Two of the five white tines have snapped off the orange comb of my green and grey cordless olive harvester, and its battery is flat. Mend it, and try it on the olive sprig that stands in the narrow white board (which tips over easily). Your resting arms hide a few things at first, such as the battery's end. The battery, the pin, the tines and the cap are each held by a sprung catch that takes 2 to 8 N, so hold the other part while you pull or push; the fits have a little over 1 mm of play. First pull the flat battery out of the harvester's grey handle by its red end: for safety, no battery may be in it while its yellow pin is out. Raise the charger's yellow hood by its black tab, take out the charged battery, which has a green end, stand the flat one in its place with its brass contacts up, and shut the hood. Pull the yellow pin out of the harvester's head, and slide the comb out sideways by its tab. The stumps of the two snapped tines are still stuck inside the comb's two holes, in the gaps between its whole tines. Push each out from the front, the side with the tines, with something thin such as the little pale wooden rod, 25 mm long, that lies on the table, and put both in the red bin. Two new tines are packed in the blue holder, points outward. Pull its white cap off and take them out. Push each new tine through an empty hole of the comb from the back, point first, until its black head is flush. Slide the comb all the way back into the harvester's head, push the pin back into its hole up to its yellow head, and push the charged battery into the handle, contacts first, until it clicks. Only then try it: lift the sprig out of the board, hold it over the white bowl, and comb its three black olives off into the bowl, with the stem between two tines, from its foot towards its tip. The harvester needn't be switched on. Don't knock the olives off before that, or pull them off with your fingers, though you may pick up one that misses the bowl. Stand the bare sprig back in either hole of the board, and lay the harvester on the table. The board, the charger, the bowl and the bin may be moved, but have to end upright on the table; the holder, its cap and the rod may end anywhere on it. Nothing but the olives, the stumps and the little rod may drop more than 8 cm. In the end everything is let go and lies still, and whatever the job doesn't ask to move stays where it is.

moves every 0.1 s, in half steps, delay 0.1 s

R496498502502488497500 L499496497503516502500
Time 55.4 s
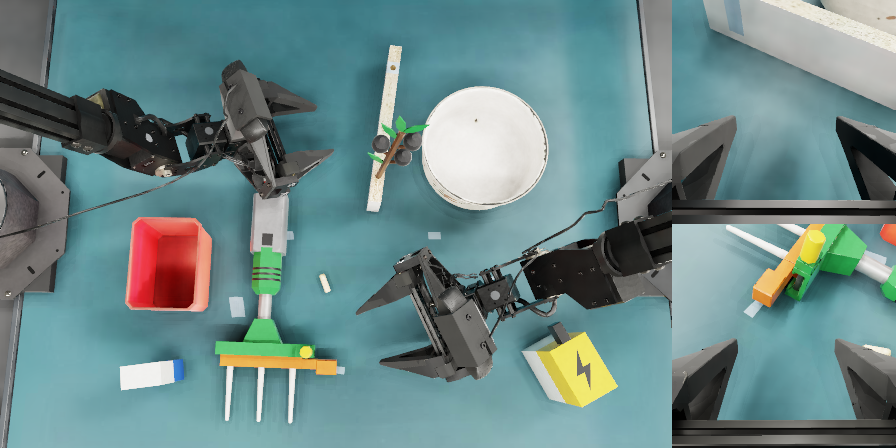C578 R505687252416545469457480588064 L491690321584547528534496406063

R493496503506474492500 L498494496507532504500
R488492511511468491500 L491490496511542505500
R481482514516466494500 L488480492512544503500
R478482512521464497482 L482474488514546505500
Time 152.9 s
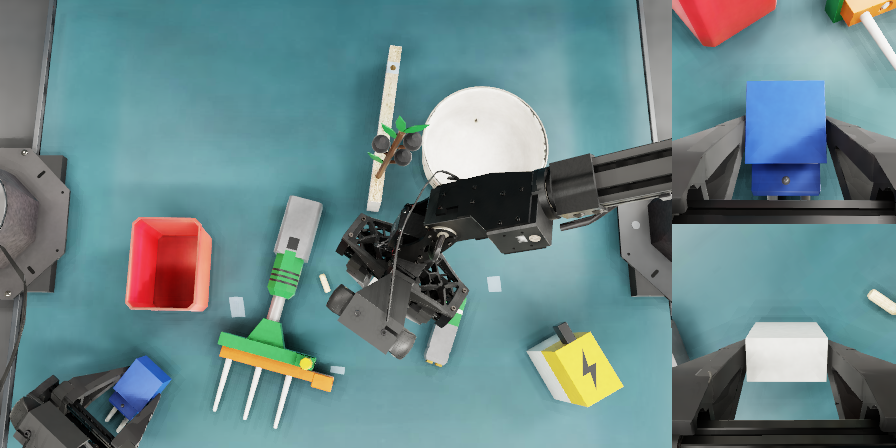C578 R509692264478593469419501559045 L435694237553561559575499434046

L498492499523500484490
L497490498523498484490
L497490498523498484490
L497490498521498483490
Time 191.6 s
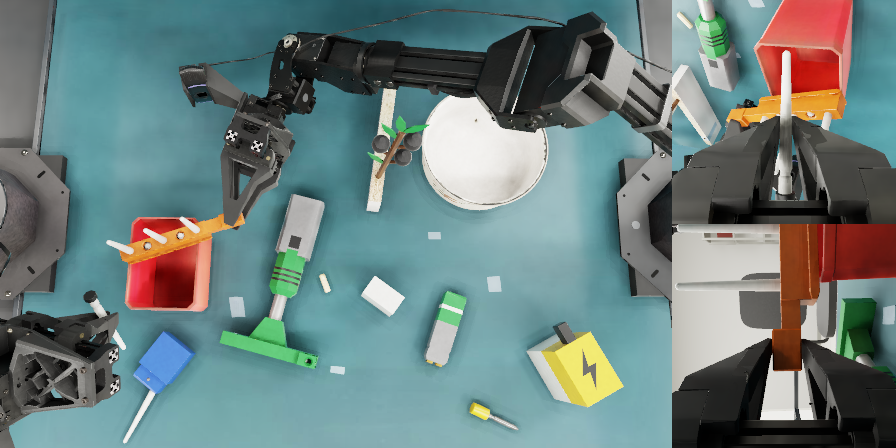C578 R463672284462504408501600504018 L438652259532583545405526519005

R495504497 L535456545530482506496
R497504498 L538452557535476509496
R498504499 L537454559535474509496
R499504497 L534456557534474511496
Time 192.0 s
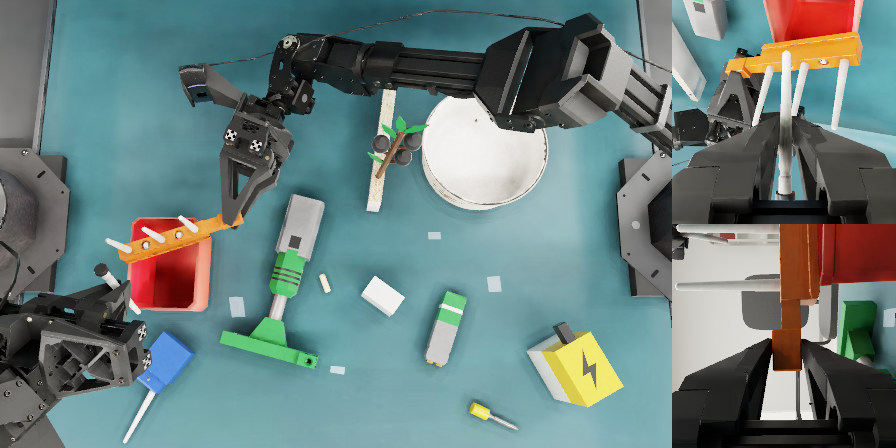C578 R463672284461503408501600503018 L443646267521575563402517512005

L528460558535474512496
L526464558534472514496
L522468556532472514496
L518470556530470516496
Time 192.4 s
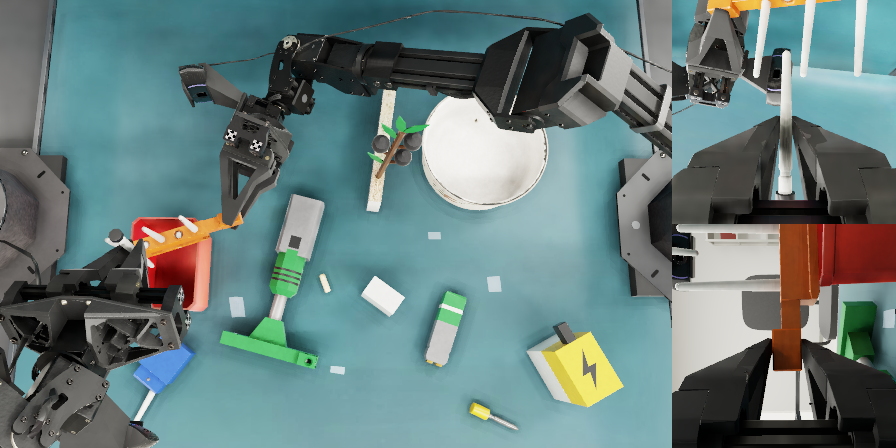C578 R463672284461503408500600503018 L447641276503562579400506500005

L515472556530470516496
L510498538519480511496
R502504497 L507522522509490504496
R499500497 L504534508
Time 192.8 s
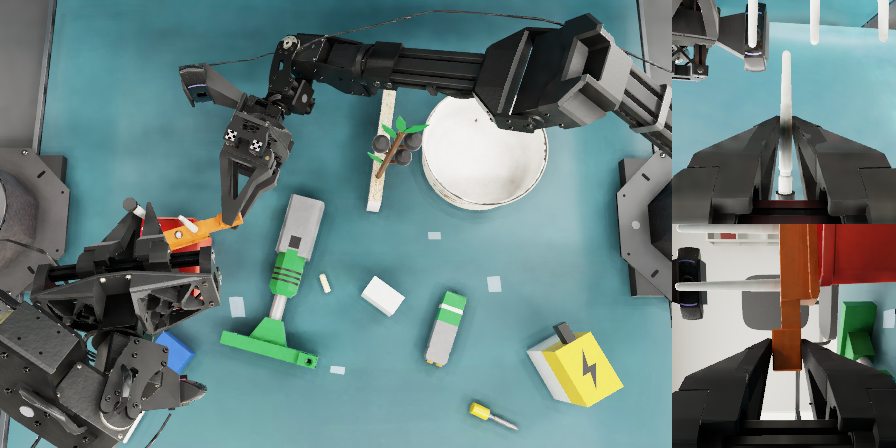C578 R463672284461503408500600503018 L449641283489552585401499488005

L501534506
L498532506
L498518506
L498512506
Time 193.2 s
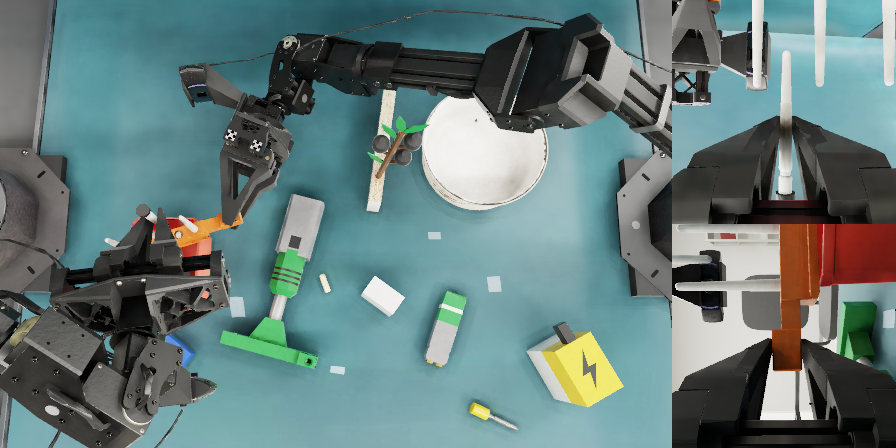C578 R463672284461503408500600503018 L449647282489551585401499488005

L498512506
L498514506
L498514506
L498512506
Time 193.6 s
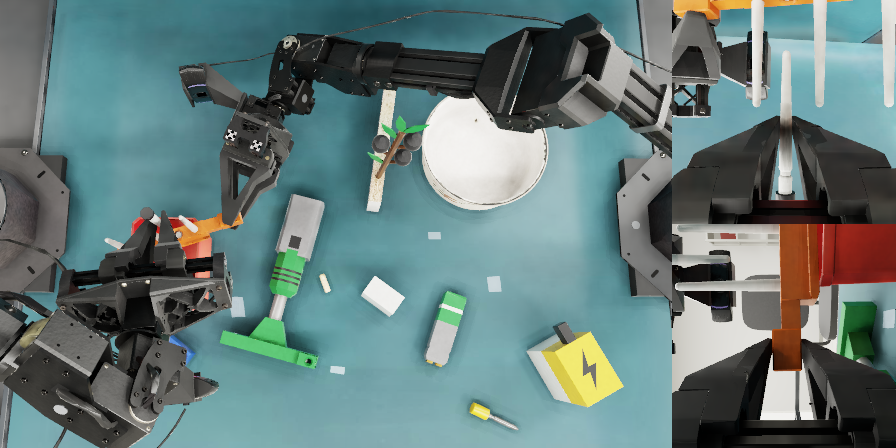C578 R463672284461503408500600503018 L449650282489551585401499488005

L498512506
L498506506
L498502506
L498498506
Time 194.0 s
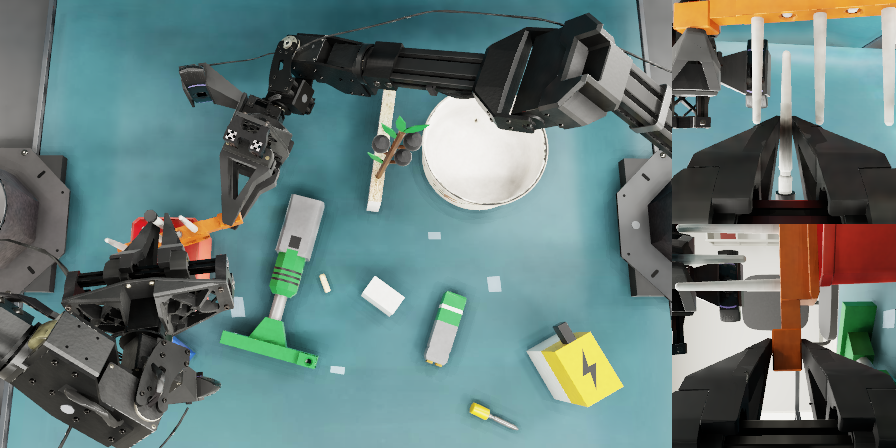C578 R463672284461503408500600503018 L449653282489552585401499488005

L498496506
L498496506
L497496508
L499494504
L499494504
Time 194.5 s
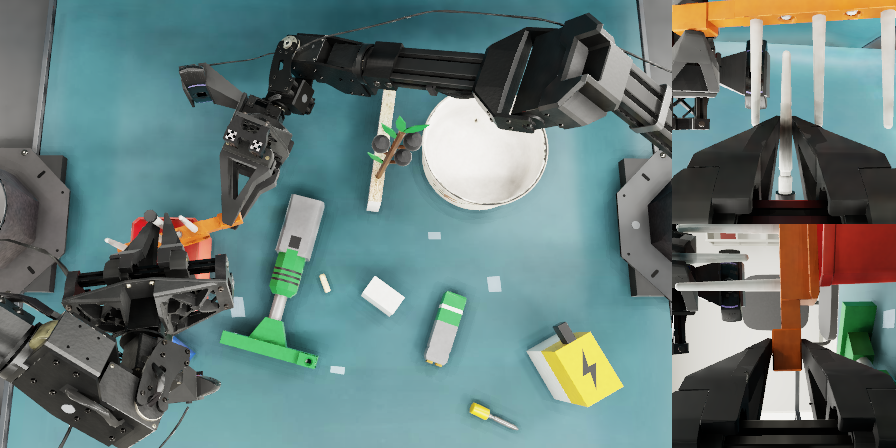C578 R463672284461503408500600503018 L449653283489551585401499488005

L501496503
L501496503
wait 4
L499508502
L499516502
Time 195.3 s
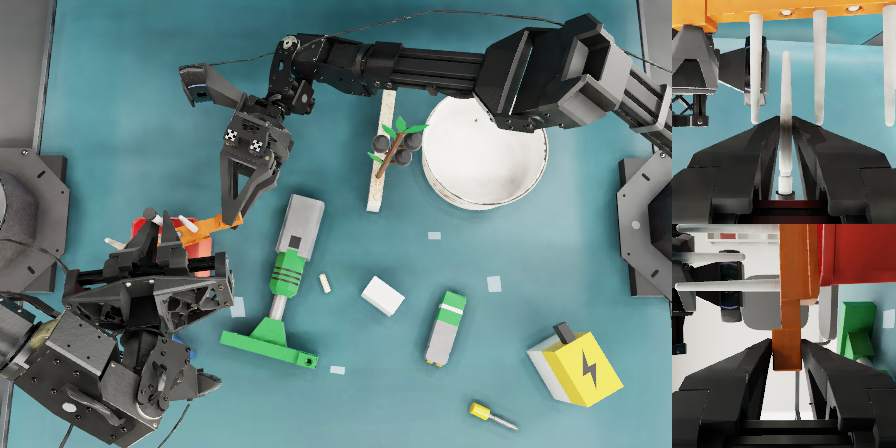C578 R463672284461503408500600503018 L449652283488550586401499487005

L499524502
L498528499
L498526499
L498524499
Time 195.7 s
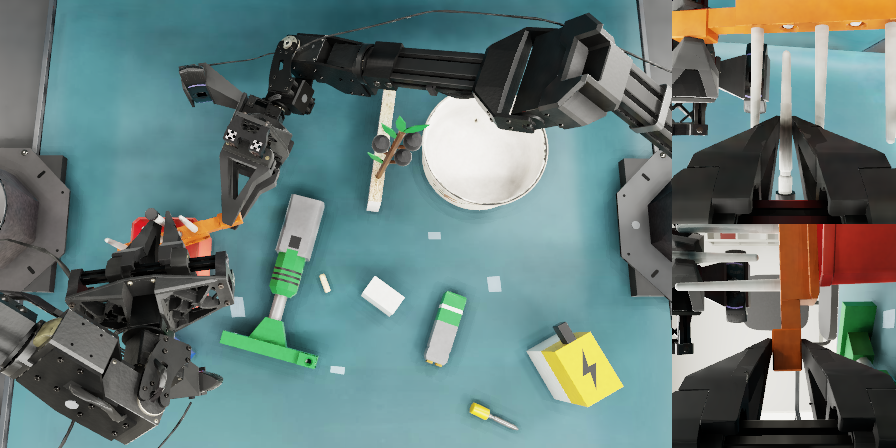C578 R463672284461503408500600503018 L449655283489551585401500487005

L499522497
L499522497
L498522499
L498524499
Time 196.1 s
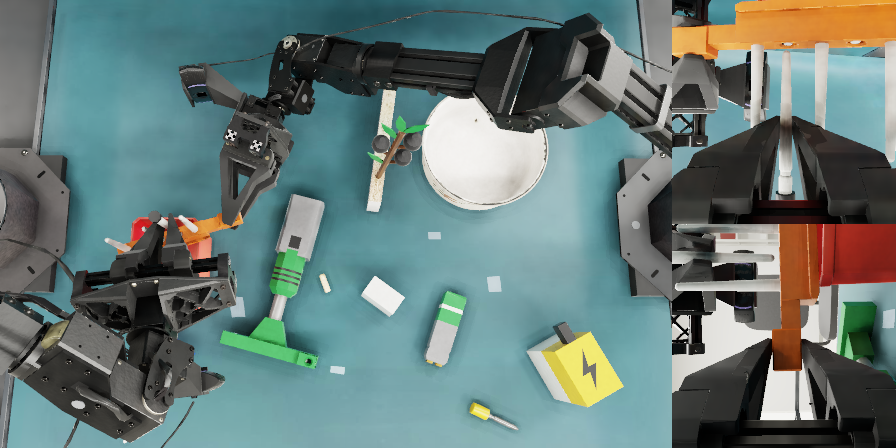C578 R463672284461503408500600503018 L449658283489551585401500487005

L498522499
L498524499
L498526499
L498524499
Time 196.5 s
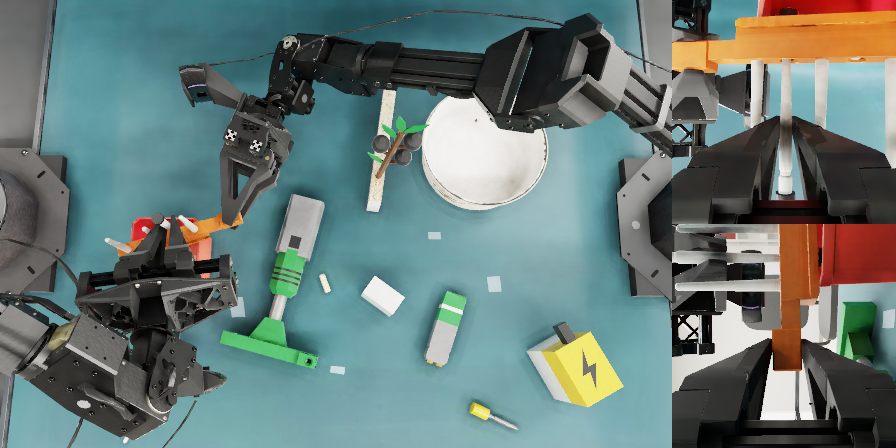C578 R463672284461503408500600503018 L449660283489551585401500487005

L498518499
L498514499
L497510501
L498508499
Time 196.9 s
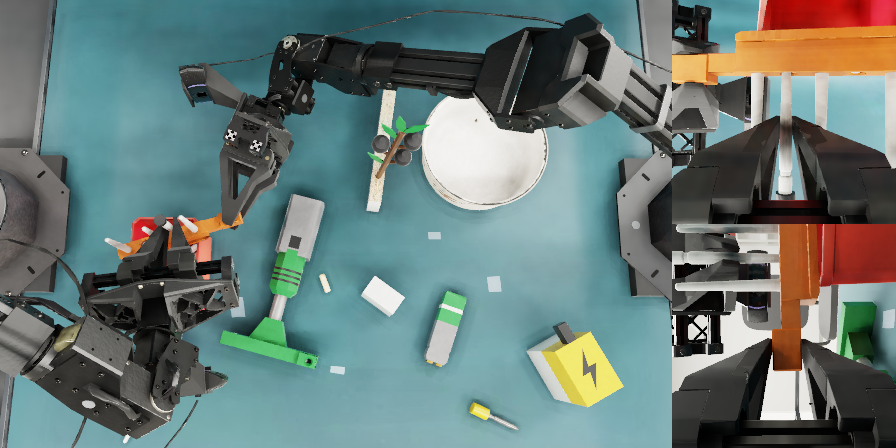C578 R463672284461503408500600503018 L449662283489551585401500487005

L498508499
L498508499
L498506499
L498504499
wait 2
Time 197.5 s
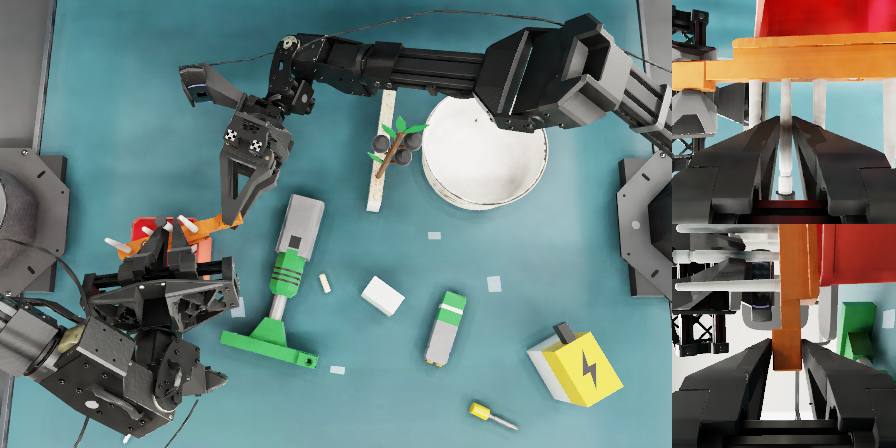C578 R462672284461503408500600503018 L449663283488551585401499487005

hold
L500484500
L500468500
L502454501
L503446499
L503458499
L503474499
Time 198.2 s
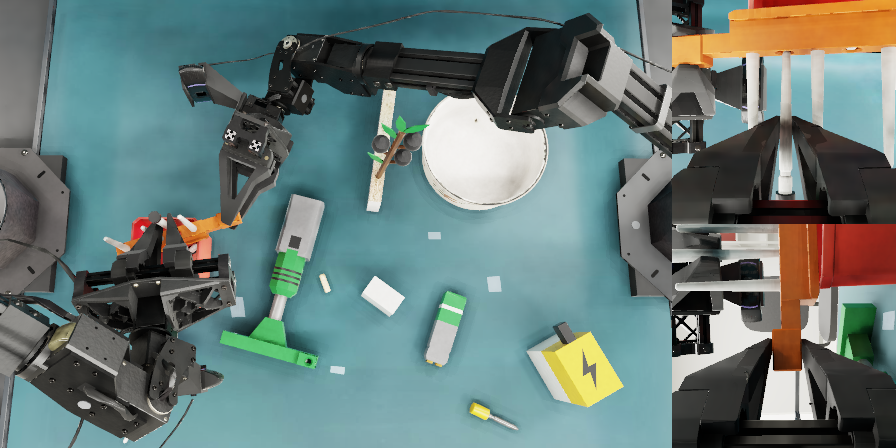C578 R462672284461503408500600503018 L448657284487549586401498487005

L490484493
L479488488499500497496
L470490487
L475492490
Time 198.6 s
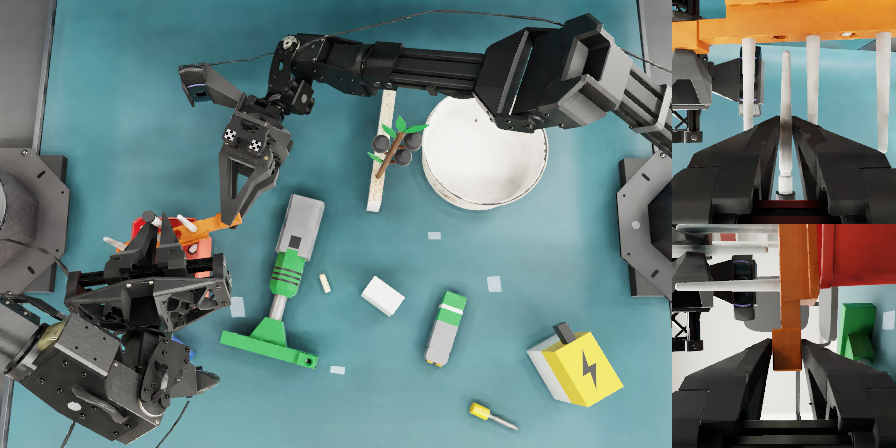C578 R462672284461503408501600503018 L447656283488549586401499487005

R501504498 L475494490
R503502499 L472496491
R504502501 L468496490501498503496
R506502499 L465498491
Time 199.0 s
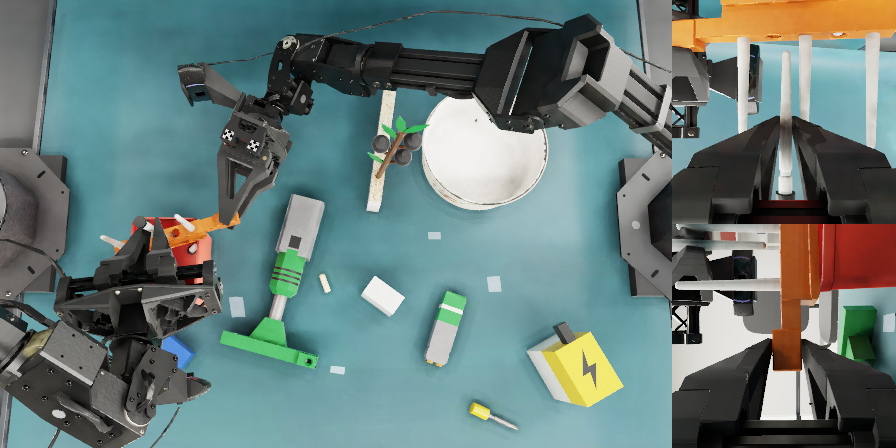C578 R462672284460503408501600503018 L445656282490549587401501488005

R507502497 L462500491
R507502500 L461500493499496504496
R507500500 L472496495
R503502499 L488492497
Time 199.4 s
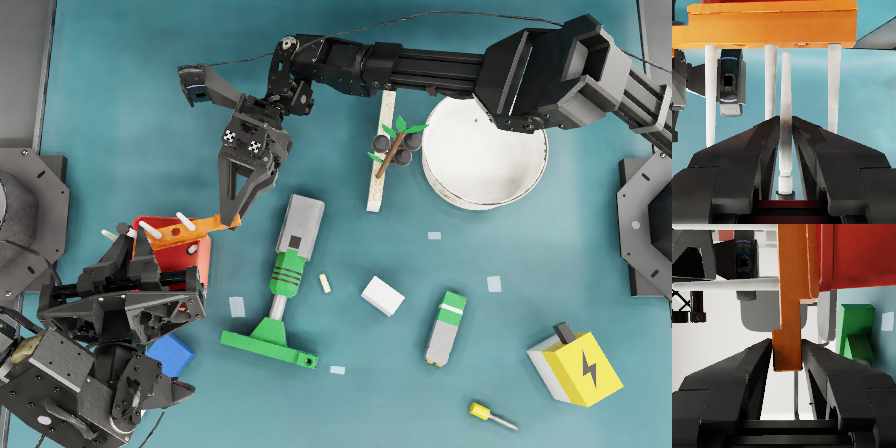C578 R462673284461503408500600504018 L440657280487548587401498486005

L495492497
L497494498
L497494498
L497492498
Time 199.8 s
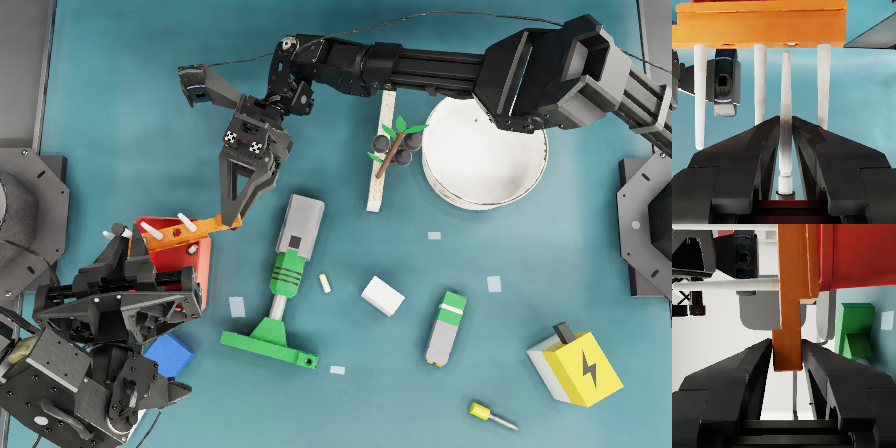C578 R462673284461503408500600504018 L440656280487548587401498486005

L498496499
hold
hold
hold
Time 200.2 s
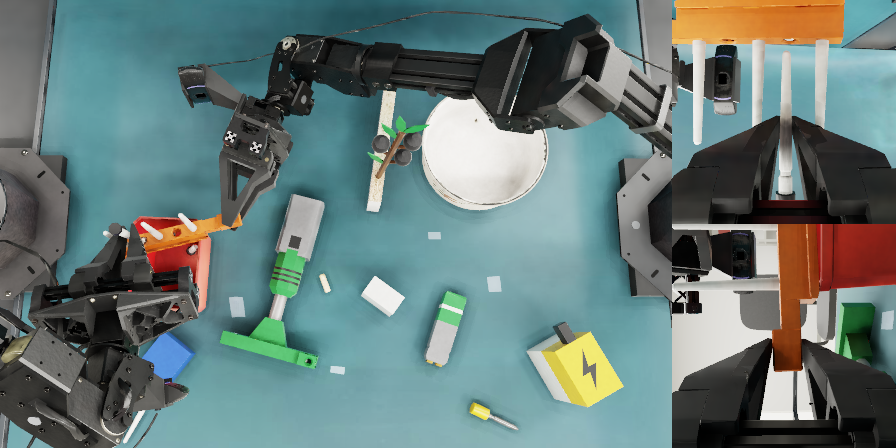C578 R462673284461503408500600503018 L439656280488549586401499487005

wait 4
L499500502
L497502505
L497504505
L496506507
L497508505
L501510503
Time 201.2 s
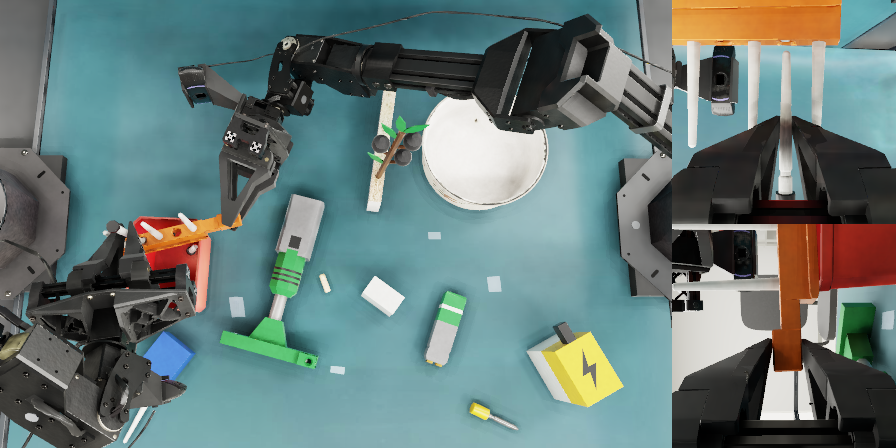C578 R462673284461503408500600503018 L439657281488549587401499487005

L500510500
L500512500
L499516502
L500520500
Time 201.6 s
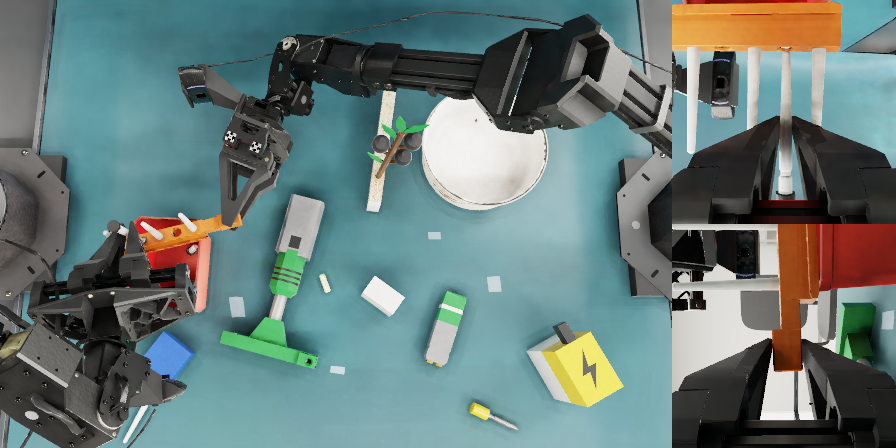C578 R462673284461503408500600503018 L439658281488549586401500487005

L500520500
L500522500
L500524500
L498522499
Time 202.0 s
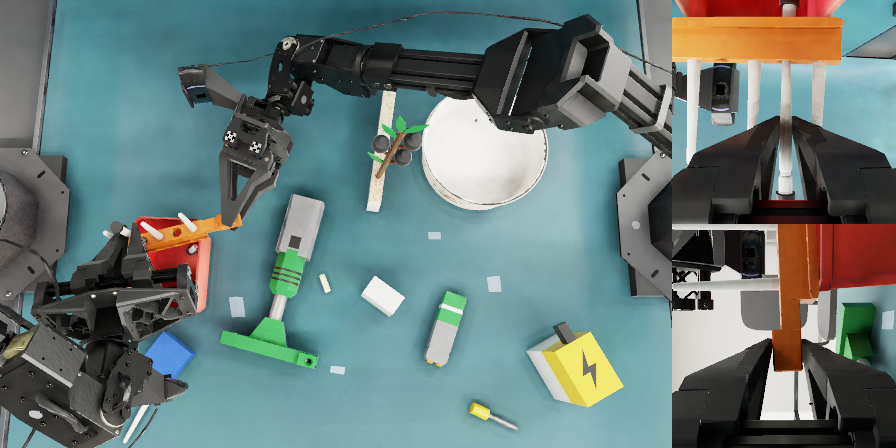C578 R462673284461503408500600503018 L439660281489550586401500487005

L500518500
L500512500
L499510502
L500508500
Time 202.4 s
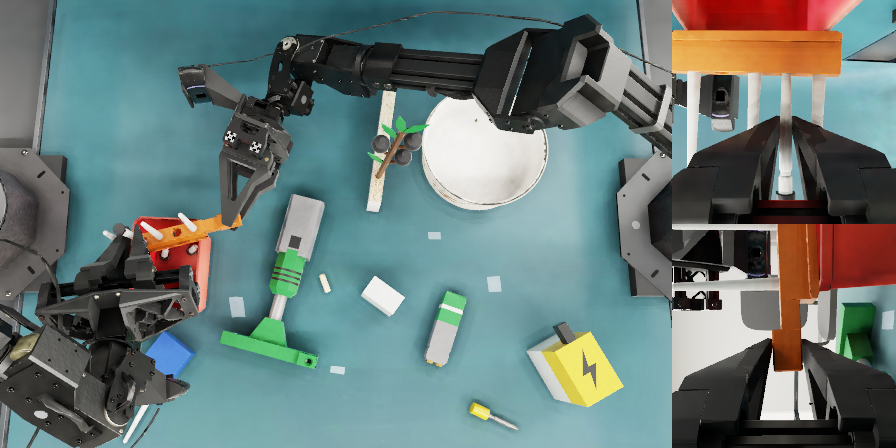C578 R462673284461503408500600503018 L439661281489550586401500487005

L500508500
L499508502
L500504500
hold
hold
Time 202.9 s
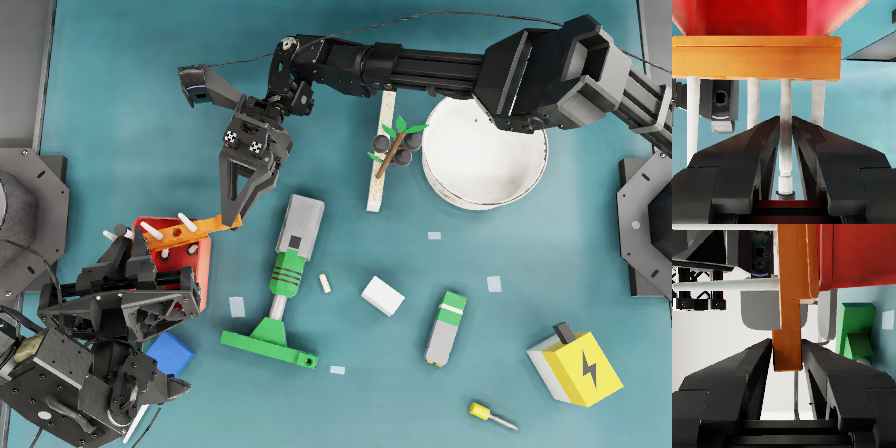C578 R462673284461503408500600503018 L439662281488549586401499487005

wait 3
L500474500
L502446501
R502488501 L504422501
R501478498 L504410501
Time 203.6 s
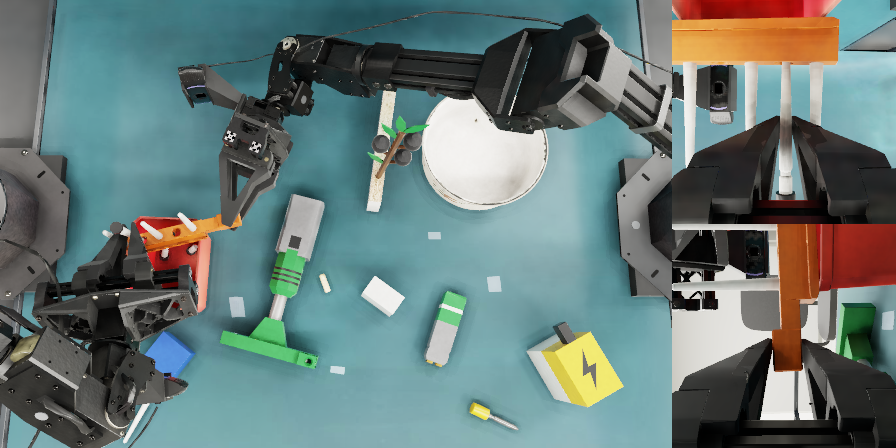C578 R462673284461503408500600503018 L438656281487547587401497487005

R501474498 L507420500
R500466500 L509420501
R499458502 L508414503
R498452499 L508410503499500494496
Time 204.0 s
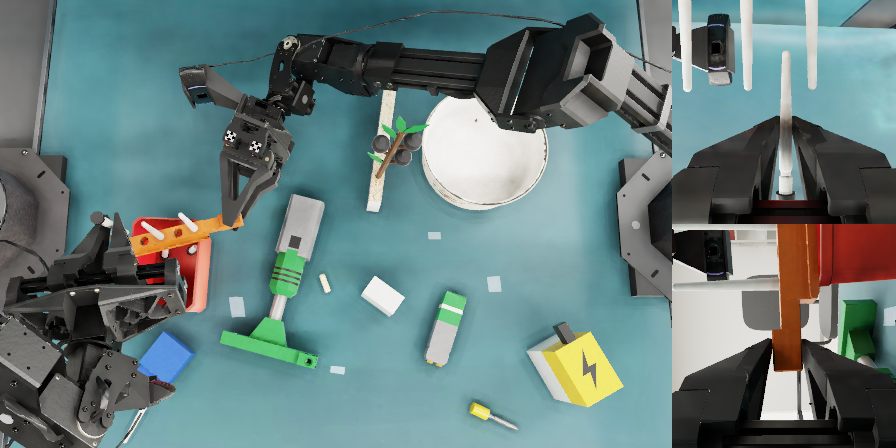C578 R463672284462504408503600503018 L438643281487547587401496487005

R512438479514496505490 L512438503485502494496
R522422460525492502490 L514468505470506494496
R522424457525490502490 L512486503470506491496
R527418446528488505490 L517496504467504492496
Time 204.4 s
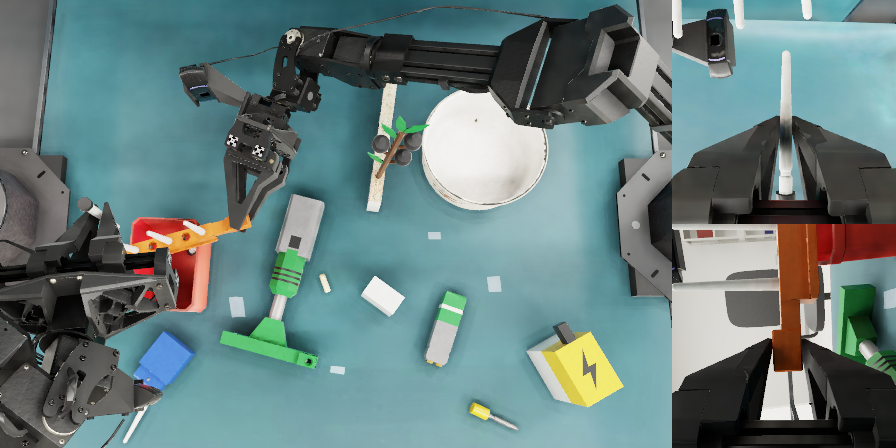C578 R467668281465516408507599514018 L440637282489556582401496490005

R536422443533488505490 L523502501463506494496
R530428452527490506490 L522500503467504495496
R535426456528490509490 L528506502466504496496
R543428454533490508490 L537514499462506496496
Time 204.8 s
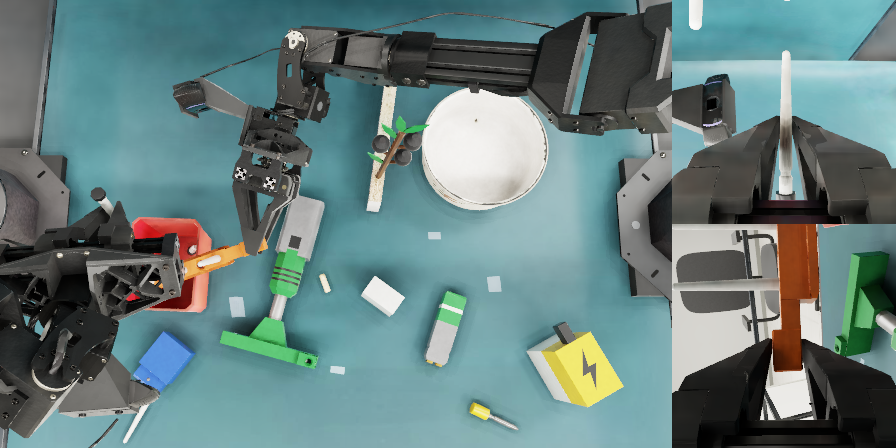C578 R473663274471533410508594532018 L442639282490570571400493493005

R535432463527494511490 L533510501468504493496
R540432462528492512490 L540514498466504494496
R551438460533492512490 L548522494462504496496
R541444468525494512490 L544516496470504494496
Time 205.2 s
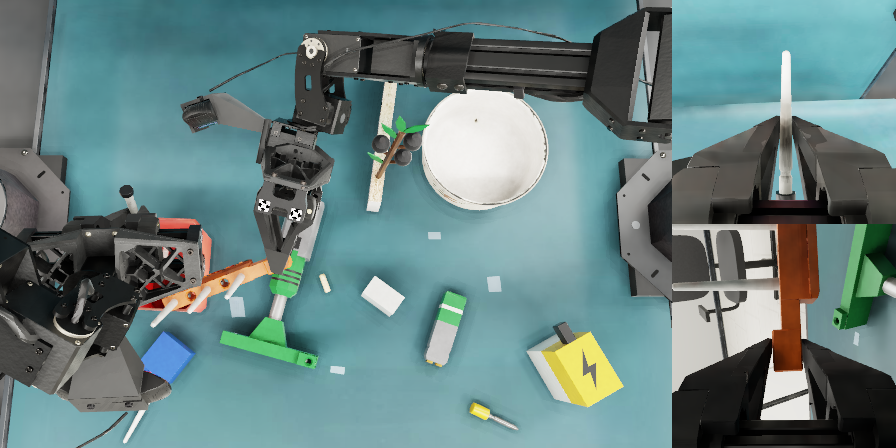C578 R482657269475550417505586550018 L448644282491583555400491497005

R547442466526494515490 L548522494470504494496
R558448467529494515490 L556532489465506495496
R551450471525494517490 L550530490469504496496
R556456470524492518490 L551528496470502494496
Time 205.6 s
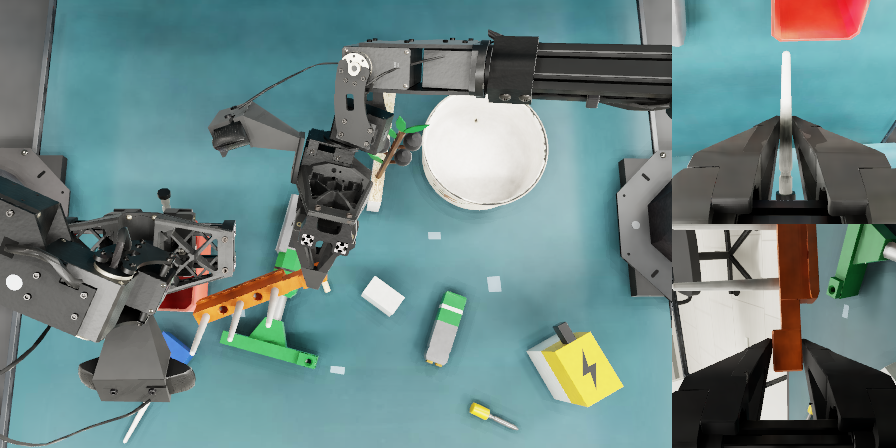C578 R491652265475562426499577564018 L455650282493591540400492501005

R563464470524490521490 L553532490468504493496
R563464470523490523490 L553530493468504493496
R566470470519490525490 L552532491470502491496
R570478468516490526490 L553532490470502491496
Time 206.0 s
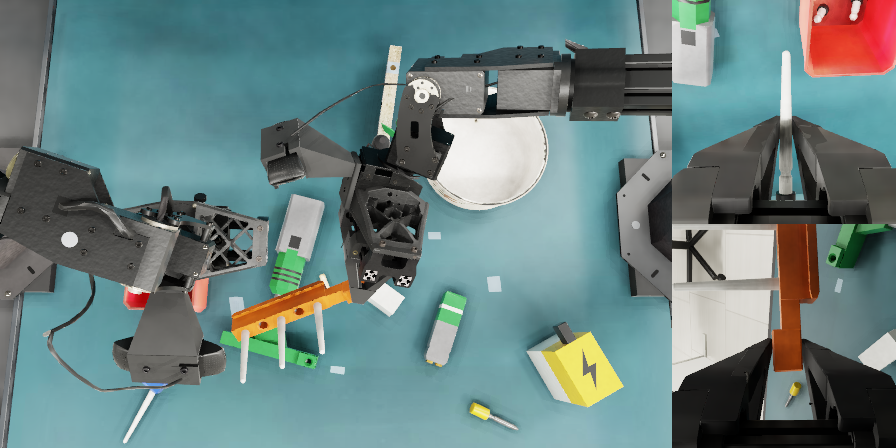C578 R502650262472570434489566574018 L461657281494597524400492504005

R575484468515488527490 L553534490468502490496
R548486475511490519490 L541520494478502493496
R548492472507490522490 L538520494478500493496
R555500469505490525490 L543526490474502492496
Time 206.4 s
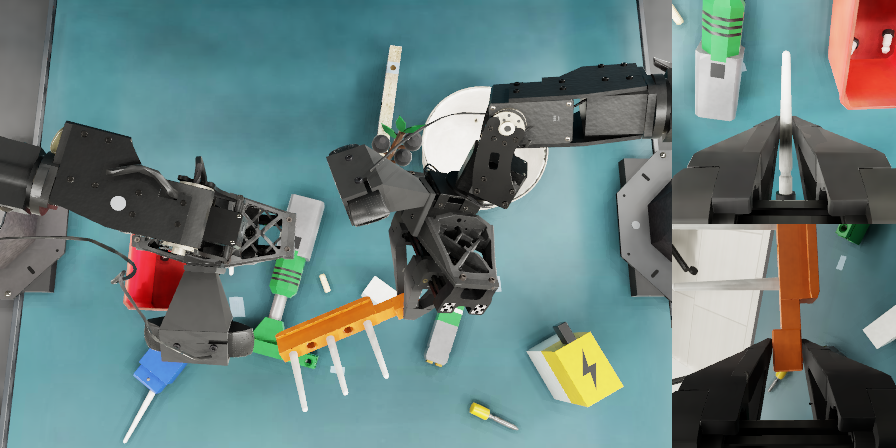C578 R514650258468572438478558579018 L467664280495599510400495507005

R566500463505488528490 L549532492470502491496
R546496468503492521490 L538520497478498493496
R544502467502494523490 L536518490477498492496
R551510464500492529490 L537522484472502491496
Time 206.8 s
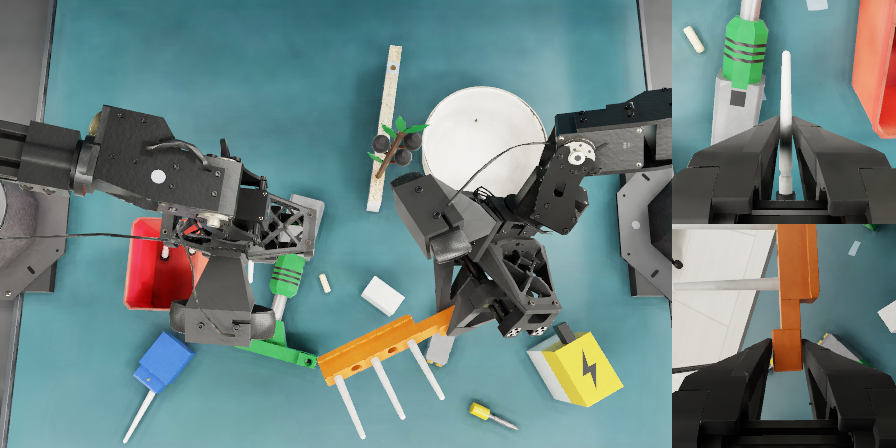C578 R524652254462570439466550579018 L472670278497600495400497508005

R553512461501492530490 L537524484470502491496
R554518457501496534490 L533526479463500490496
R552522455504498541490 L529526471458502491496
R531524461509506540490 L518518466471500493496
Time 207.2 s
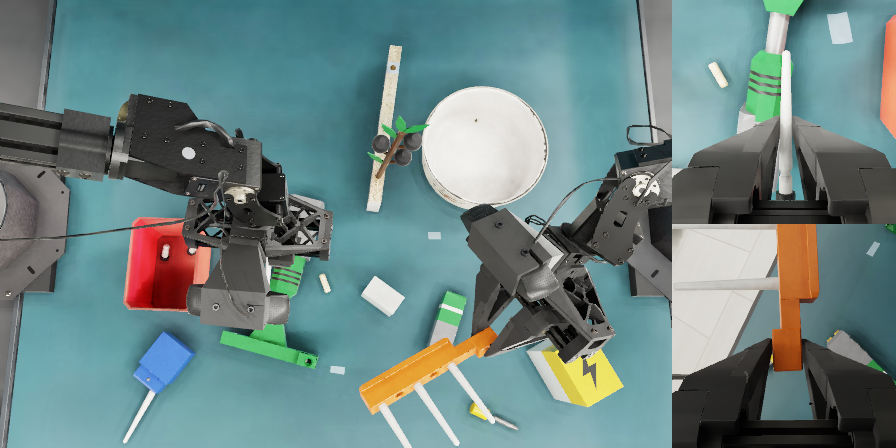C578 R534656248451563440452538579018 L477676275499597475401502512005

R511524466513514538490 L510510468486498495496
R475522476519522530490 L507502476495498497496
R452520482523530520490 L505498482
R432524490525534510490 L504496491
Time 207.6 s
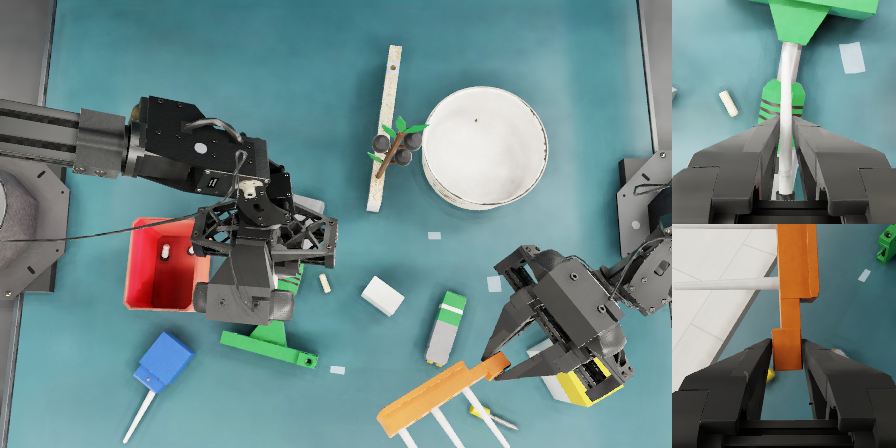C578 R533660244433558453455519587018 L477678271500595470401504511005

R417520490526536508490 L504494493
R436502488515524506490 L504494493
R437508489514528500490 L505494496
R429516491516534498490 L502496497
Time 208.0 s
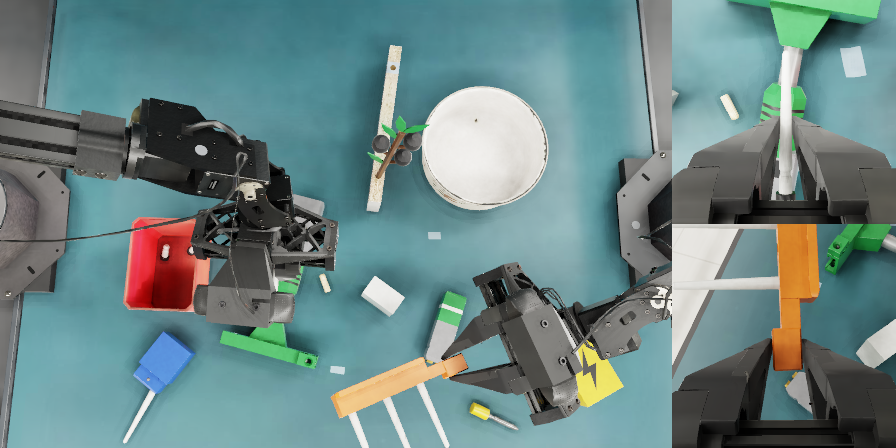C578 R523665244426562473470506595018 L478678271501595469401504510005

R442512490512524501490 L503496499
R443518491514522500490
R433526496517528500490 L501496498
R444518494512522501490 L502496501
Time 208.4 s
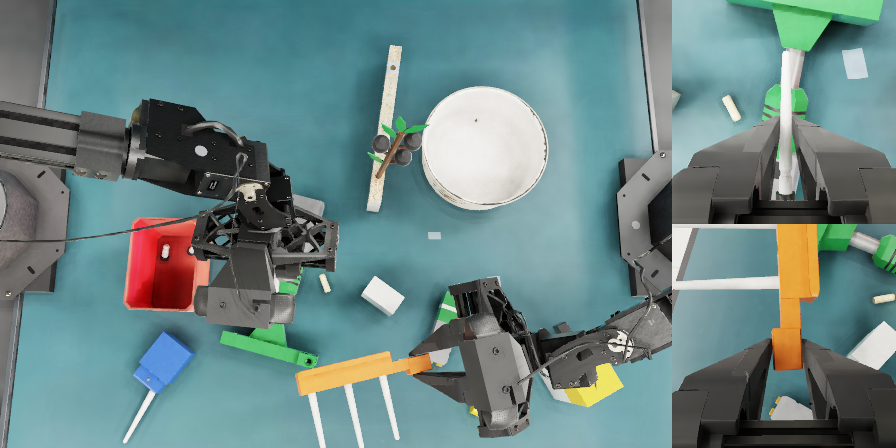C578 R514671246425565494488495599018 L478678271501595469401505510005

R450522495512522501490 L501496498
R451524498513522502490
R452528499514524500490
R467510492506514502490
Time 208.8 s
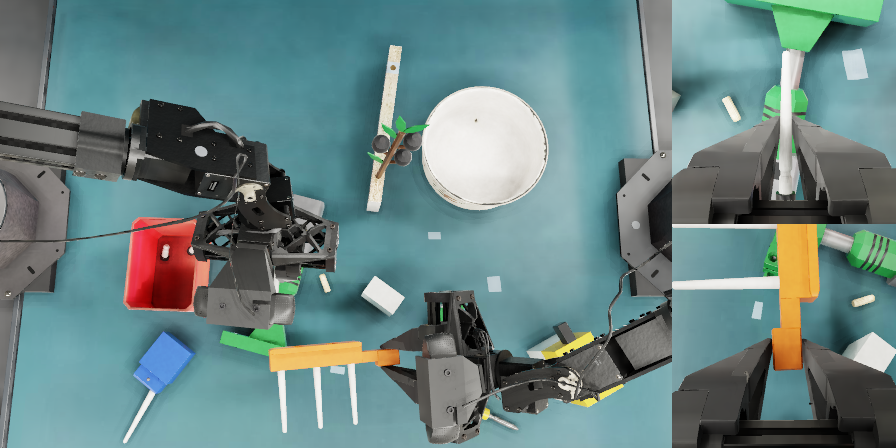C578 R507678248426567510501485599018 L478678271501595469401504510005

R473506494506510502490
R476508493506510502490
R475510495506510502490
R477506492505508503490
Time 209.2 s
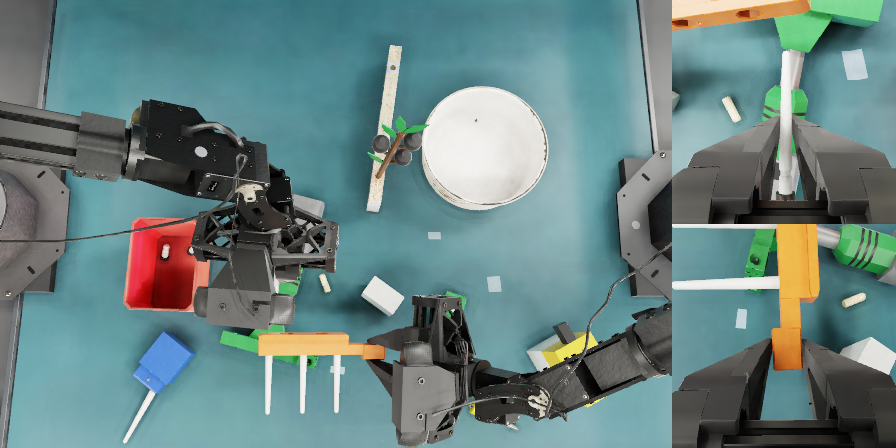C578 R504682249429567519508481598018 L478678271501595469401504510005

R480504491503506502490
R481500489502506504490
R480500491502506504490
R481498489502506504490
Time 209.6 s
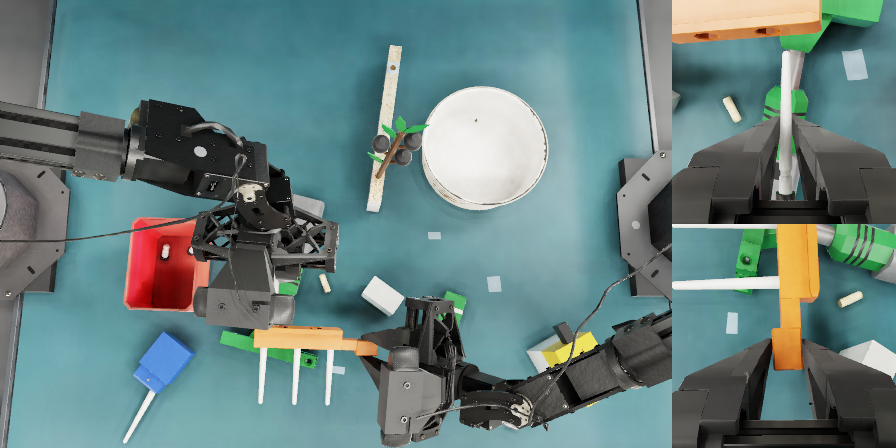C578 R503685251430567524511477597018 L478677271501595469401505510005

R482498490501506503490
R486492488
R487488487
R488486485
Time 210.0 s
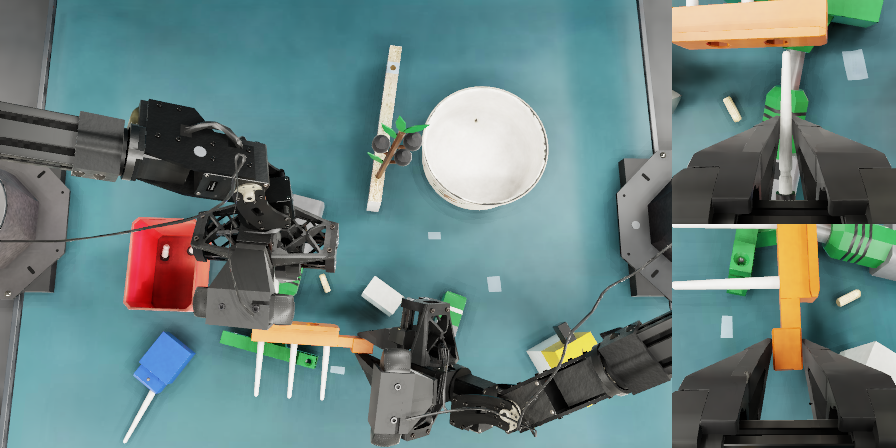C578 R502686251431567527514476596018 L478677271501595469401505510005

R488486485
R488484485
R488484485
R492490490
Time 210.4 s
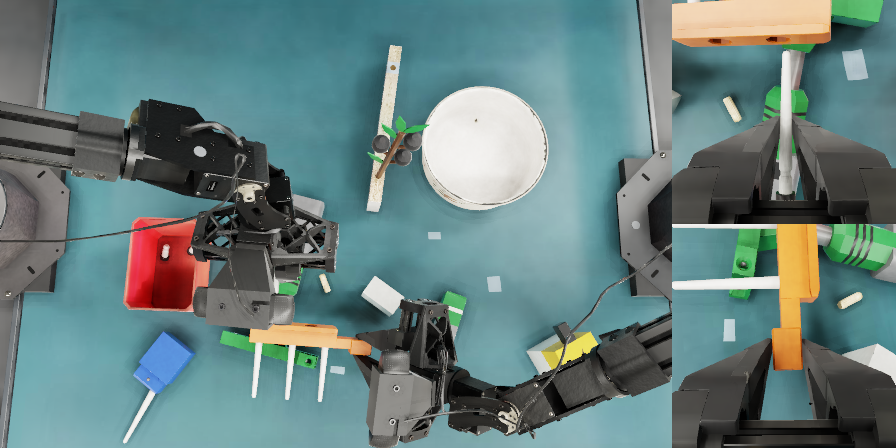C578 R501685250431567527514476596018 L478677271501595469401505510005

R496494492
R497496498
R498496499
hold
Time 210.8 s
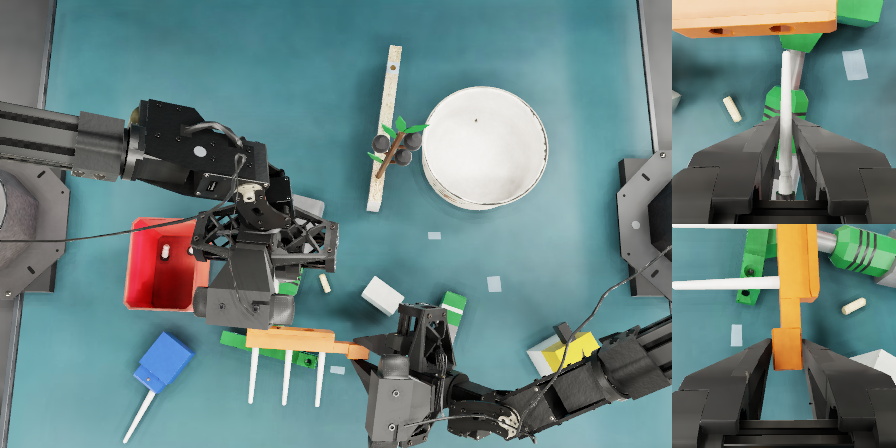C578 R500684249430566526514477596018 L478677271501595469401505510005

hold
L501500498
L503502495
L501502491
L502502487
L500506486
L498506484
L497508486
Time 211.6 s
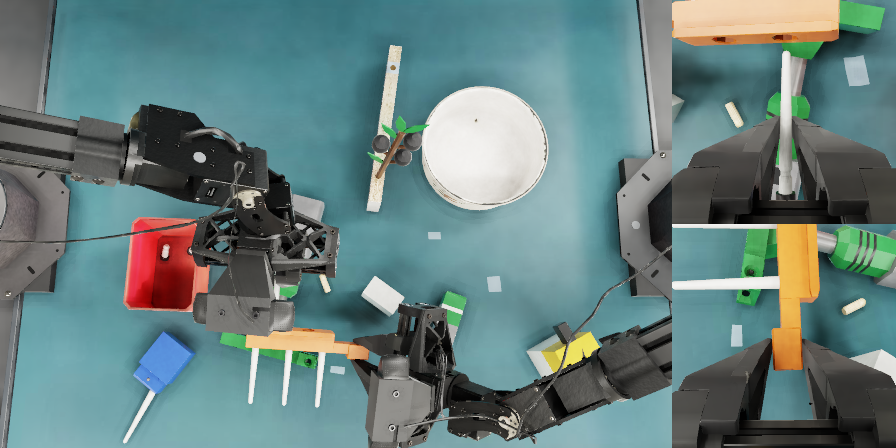C578 R500684249430566526514477596018 L478677269502595469401505510005

L497508486
L497510483
L495510482
L495510479
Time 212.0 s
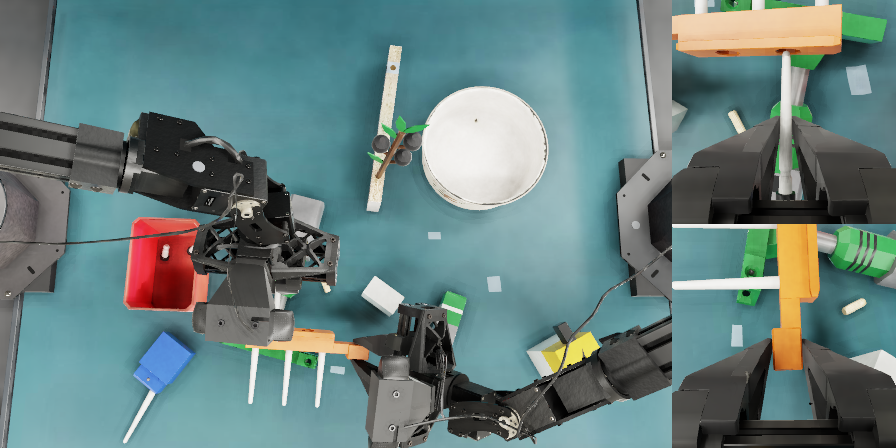C578 R500684249430566526514477596018 L478677266503595469401506510005

L495512482
L495512489
R499500504 L494510494
R498500506 L492512494
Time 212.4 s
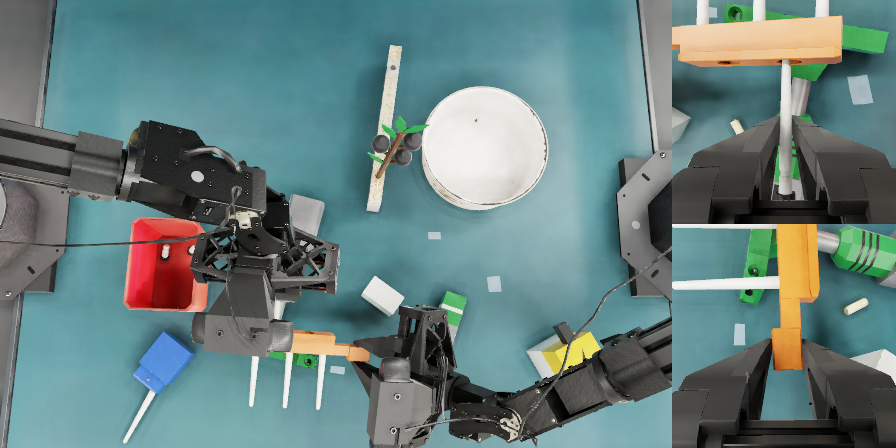C578 R501684249430566526513476596018 L478677264503595469401506510005

R499500504 L493512496
L493510496
L493510496
L495510497
L496510499
L496506502
L499504502
